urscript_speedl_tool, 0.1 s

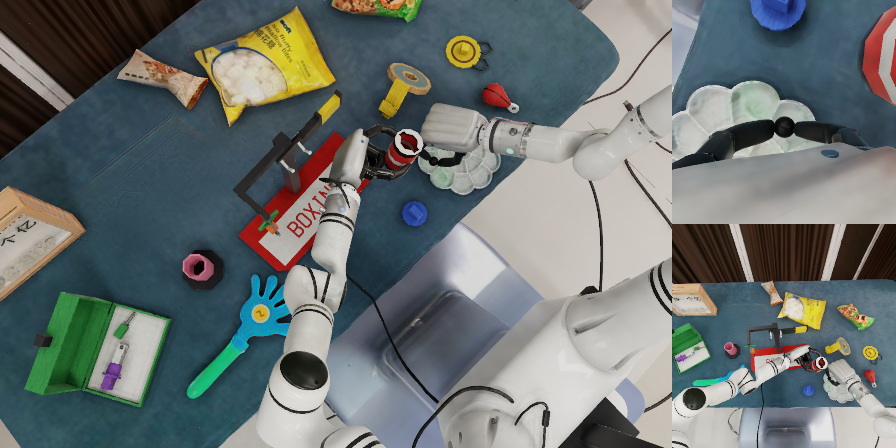R 200 1023 323, -10 95 -30, -92 3 40, 16, tips 2 102 114, -13 119 145, -18 69 92, -34 75 80, -51 77 69. L 127 933 309, 96 20 20, -22 13 97, 50, tips 0 92 125, 16 136 147, 20 69 88, 37 74 78, 53 77 69. Camera 1052, 1 98 19, 100 -1 0

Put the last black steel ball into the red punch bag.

speedl(in_tool([0.000, 0.005, -0.023, -0.02, -0.01, -0.01]), a=5) # right
rq_move(255) # right
set_thumb([0.000, 0.000, 0.000]) # right
set_index([0.000, 0.000, 0.000]) # right
set_middle([0.000, 0.000, 0.000]) # right
set_ring([0.000, 0.000, 0.000]) # right
set_little([0.000, 0.000, 0.000]) # right
speedl(in_tool([0.000, 0.000, 0.000, 0.00, 0.00, 0.00]), a=5) # left
rq_move(255) # left
set_thumb([0.000, 0.000, 0.000]) # left
set_index([0.000, 0.000, 0.000]) # left
set_middle([0.000, 0.000, 0.000]) # left
set_ring([0.000, 0.000, 0.000]) # left
set_little([0.000, 0.000, 0.000]) # left
